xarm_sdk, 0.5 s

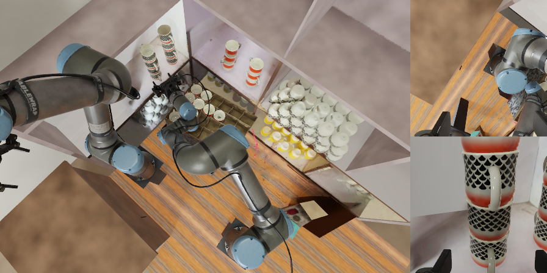R 425 506 513, 33 89 -32, 94 -34 0, 87. L -163 365 1017, 9 -15 -98, 86 50 0, 87. Camera 47 -66 1603, 23 17 -96, 59 -81 0
right.set_servo_cartesian([425.4, 506.3, 513.2, 179.9, -71.6, 69.9])
right.set_gripper_position(848)
left.set_servo_cartesian([-163.4, 364.8, 1016.9, -180.0, 10.1, 120.3])
left.set_gripper_position(847)

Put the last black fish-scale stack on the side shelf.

right.set_servo_cartesian([414.2, 476.9, 537.3, 180.1, -71.8, 69.8])
right.set_gripper_position(849)
left.set_servo_cartesian([-163.2, 364.8, 1017.0, -180.0, 10.1, 120.3])
left.set_gripper_position(848)
